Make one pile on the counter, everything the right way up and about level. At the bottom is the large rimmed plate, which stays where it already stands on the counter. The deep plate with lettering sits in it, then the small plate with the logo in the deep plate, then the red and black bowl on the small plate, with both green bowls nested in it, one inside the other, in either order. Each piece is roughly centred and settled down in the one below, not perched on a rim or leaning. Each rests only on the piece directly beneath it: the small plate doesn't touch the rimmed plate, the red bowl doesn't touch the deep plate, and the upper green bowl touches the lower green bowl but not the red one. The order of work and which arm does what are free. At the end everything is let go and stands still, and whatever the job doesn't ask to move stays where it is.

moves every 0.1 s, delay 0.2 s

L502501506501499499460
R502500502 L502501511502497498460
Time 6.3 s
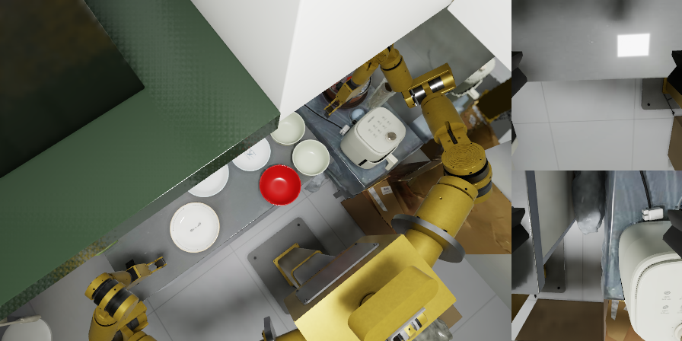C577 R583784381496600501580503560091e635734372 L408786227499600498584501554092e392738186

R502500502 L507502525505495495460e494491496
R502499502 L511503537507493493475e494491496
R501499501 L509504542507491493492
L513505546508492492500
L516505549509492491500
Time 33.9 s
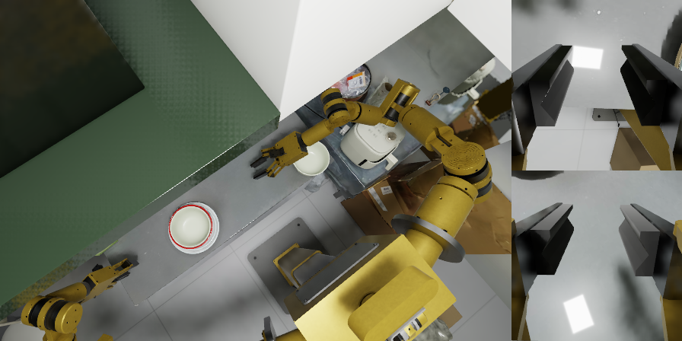C577 R506779320433569473477515596034e627744361 L391781231517597516568477570035e384725161

R563512542
R564514541502501499500
R564513540502501500500
R564514540
R565518538503501496500
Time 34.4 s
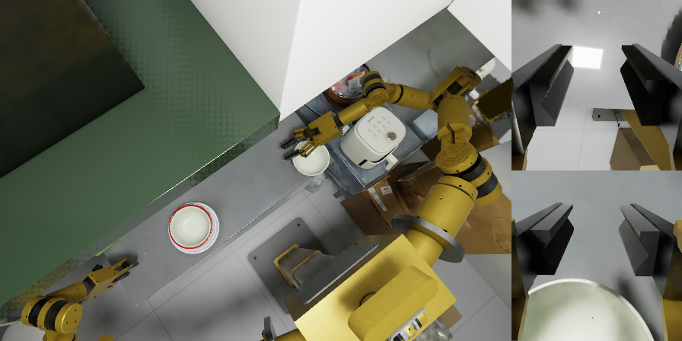C577 R535780340428564473476513596034e666729368 L391781231517597516568477570035e384725161

R560516533502501497500
R547517525502502495500
R534513517500503495500e509462493
R514503508
R502499504
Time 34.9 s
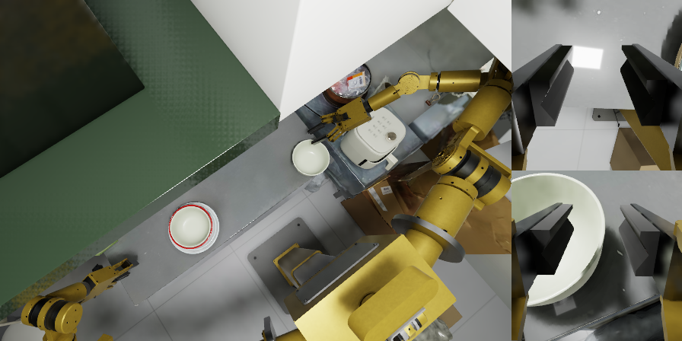C577 R560785353430567476477510597034e687696368 L391781231517597516568477570035e384725161

hold
hold
hold
R495508498
R490515497
R485519494
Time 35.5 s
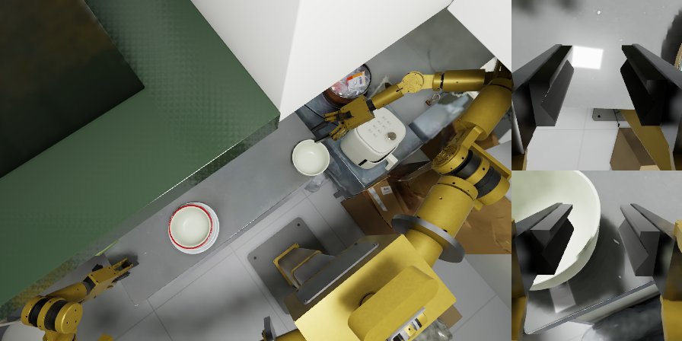C577 R559786355430567477478510597034e687697367 L391781231517597516568477570035e384725161

R483520493
R484516493499500501492
R485511494500500501492
R491504496500500501467
R495499499500500501472
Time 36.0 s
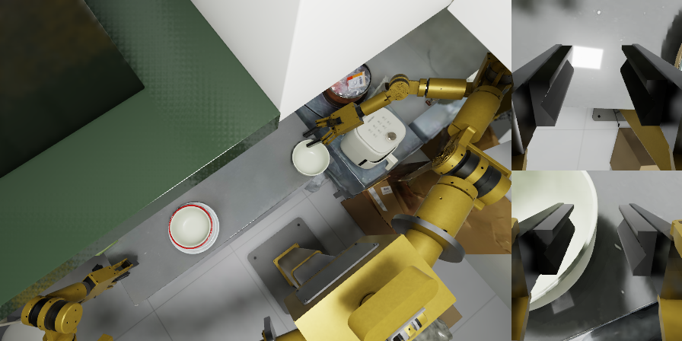C577 R553796352430568477478510597027e685712367 L391781231517597516568477570035e384725161

R500500500500500500486
R500499500500499500495
R500501500500500500495
R499500501500500501495
R501496499
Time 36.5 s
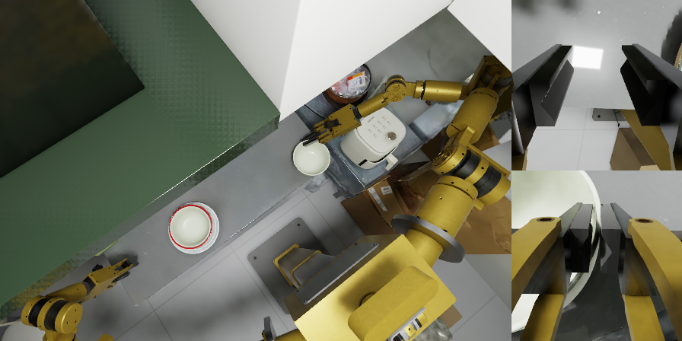C577 R551795352429567477478510597005e684715367 L391781231517597516568477570035e384725161

R501491500
R500481501
R500473501
R499477502
R500485502
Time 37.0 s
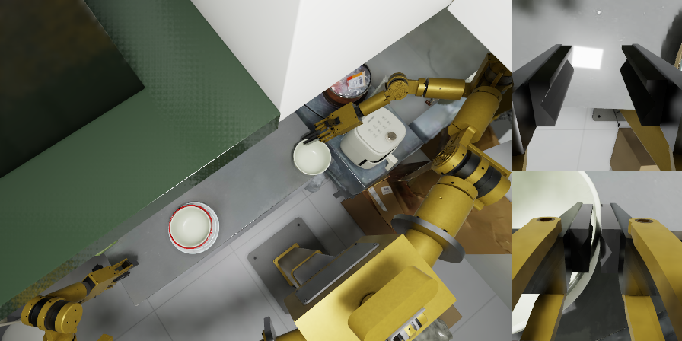C577 R552789351429567476478511597005e684712368 L391781231517597516568477570035e384725161

R500492501
R500498501
hold
hold
R493498496
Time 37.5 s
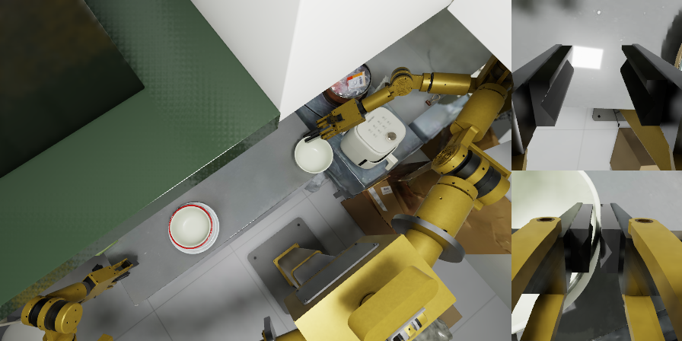C577 R552785351429567476477510597005e683711369 L391781231517597516568477570035e384725161

R486496493
R469491484500501501495
R456487476
R443480469501500503495
R436477463500501503495
R433475458499499504495
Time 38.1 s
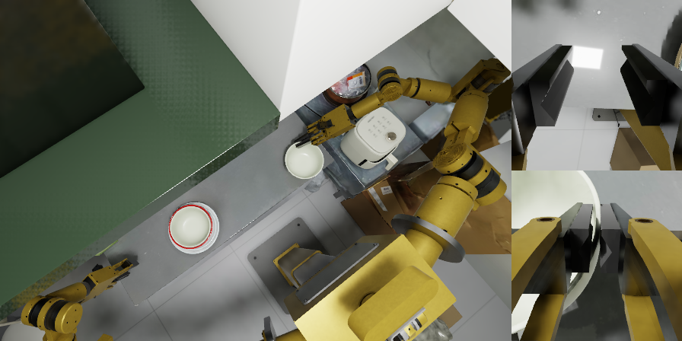C577 R537784343431569479481511598005e668728368 L391781231517597516568477570035e384725161

R434476459499499503495
R436477457499500502495
R437478457
R439479457499499502495
R439480458
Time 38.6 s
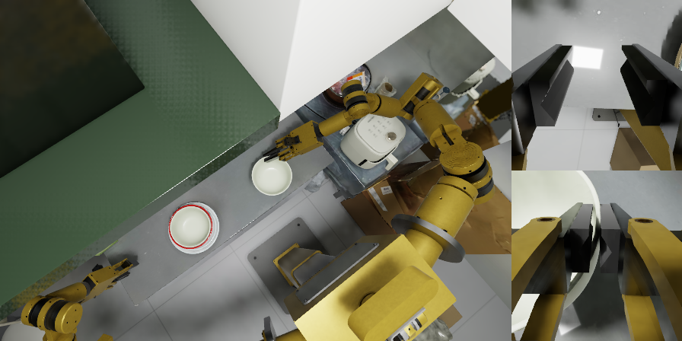C577 R505775326429568481484510598005e628743363 L391781231517597516568477570035e384725161

R440481458499500501495
R441481457
R441482457499500501495
R441484457
R442487457499500501495
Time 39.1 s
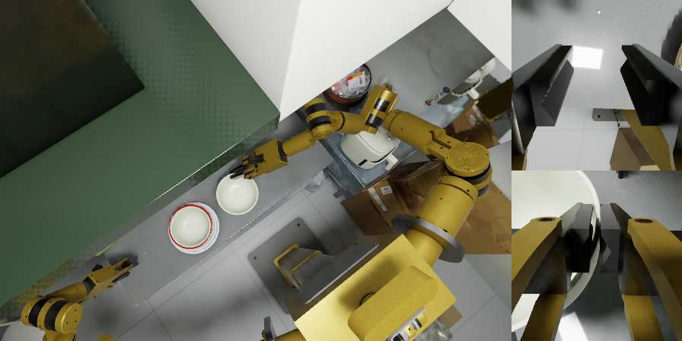C577 R474768308429568483487511599005e594740347 L391781231517597516568477570035e384725161

R442489457499501500495
R444493458
R446495459499500500495
R461507468
R474517474
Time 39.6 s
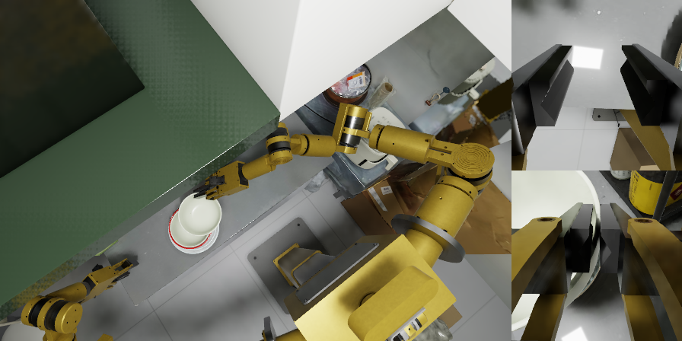C577 R443765291428568485490511599004e573730327 L391781231517597516568477570035e384725161

R487526485
R496532492
R499529496
R502526497
R502519498
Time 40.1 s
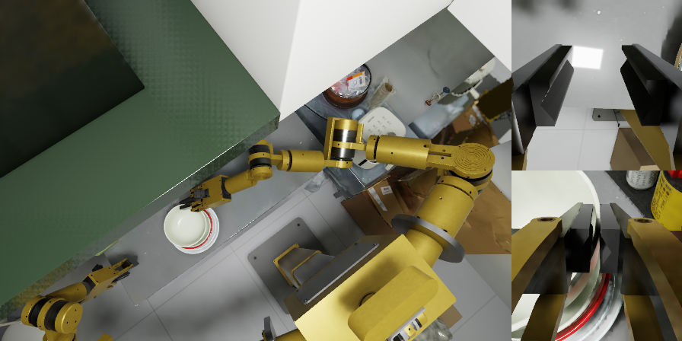C577 R435776285428567484490512599004e568727316 L391781231517597516568477570035e384725161

R501515498
R501508499e501499504
R501503499e500497505
R500500501501500500514
R500500500501500500514
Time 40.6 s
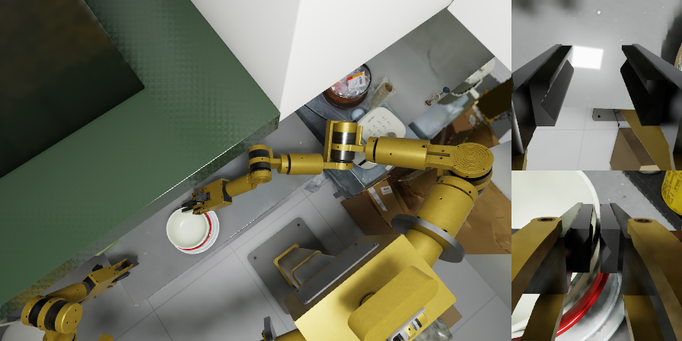C577 R436781283428567483490514599004e569730316 L391781231517597516568477570035e384725161

R500500499500500500511
hold
hold
hold
R507493501
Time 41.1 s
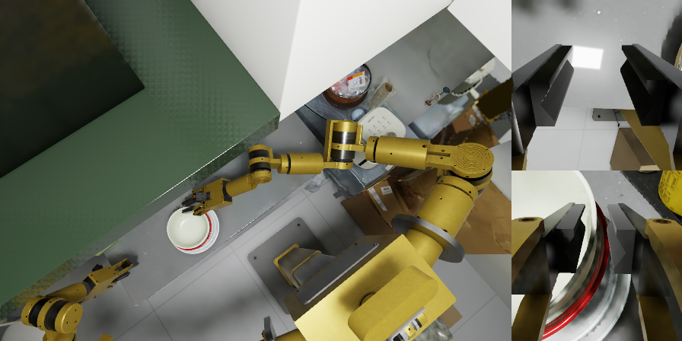C577 R436782284428567484490512599016e570730318 L391781231517597516568477570035e384725161

R513486502
R526480515501499501519
R538478526500500500519
R543481536501501501512
R545486542
R534494534
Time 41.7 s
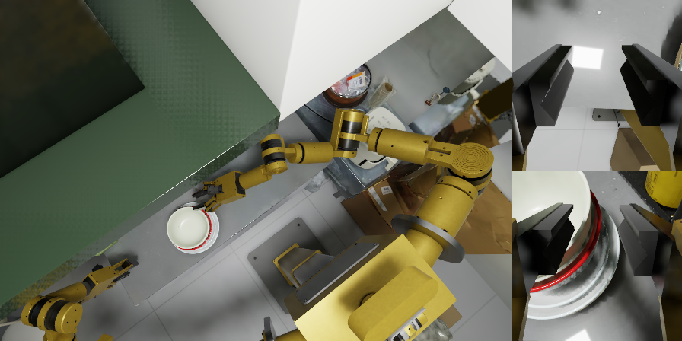C577 R451771291427567484489513599034e577733330 L391781231517597516568477570035e384725161

R521496525
R510498511
R502500503
hold
hold
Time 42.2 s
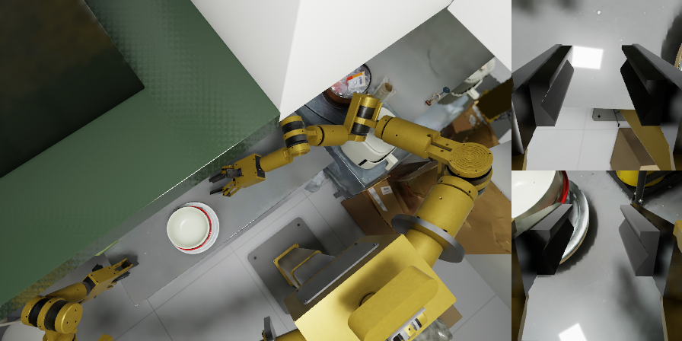C577 R462769301427567485490511599034e585736342 L391781231517597516568477570035e384725161

hold
hold
hold
hold
hold
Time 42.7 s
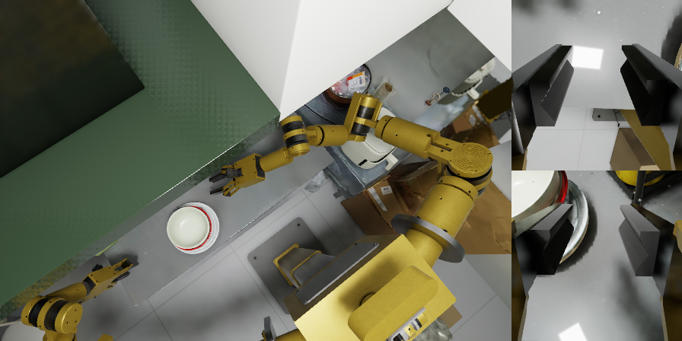C577 R462769301427567485490511599034e585736342 L391781231517597516568477570035e384725161

hold
hold
hold
hold
hold
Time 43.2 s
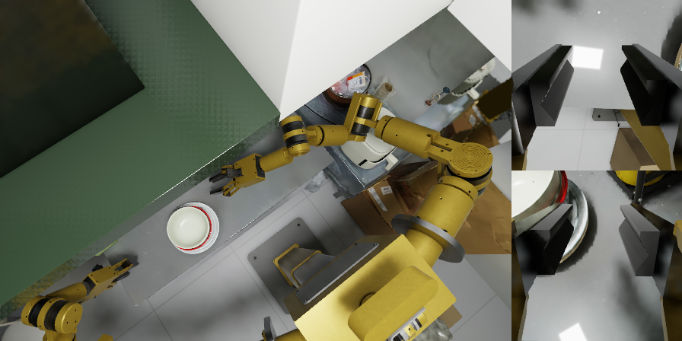C577 R462769301427567485490511599034e585736342 L391781231517597516568477570035e384725161

hold
hold
hold
hold
hold
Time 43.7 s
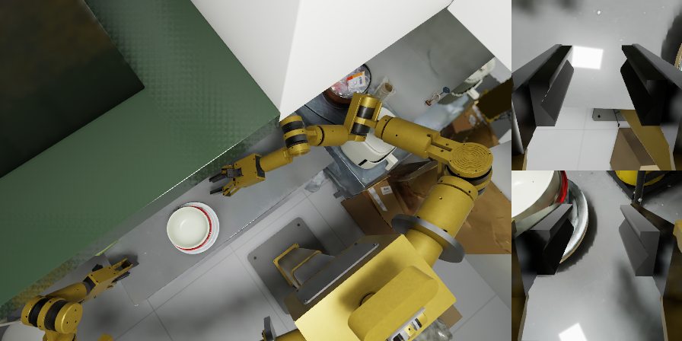C577 R462769301427567485490511599034e585736342 L391781231517597516568477570035e384725161

done
